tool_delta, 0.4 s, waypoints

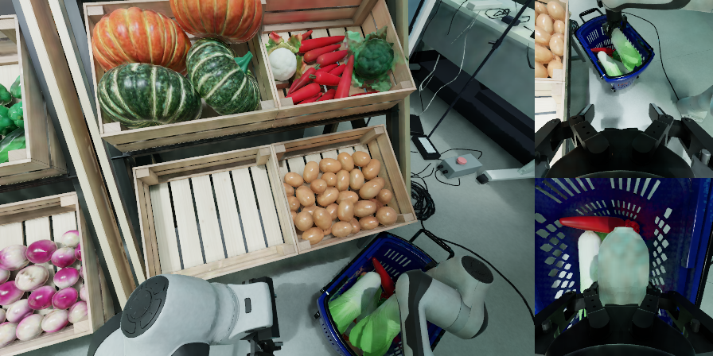R 494 895 178, -4 100 -2, 61 1 -79, 59. L 36 615 85, 54 84 7, 12 0 -99, 85. Camera 1246, 3 79 61, 100 -3 0

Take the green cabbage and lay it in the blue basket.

R517507564499502497460 L490503503498494502501
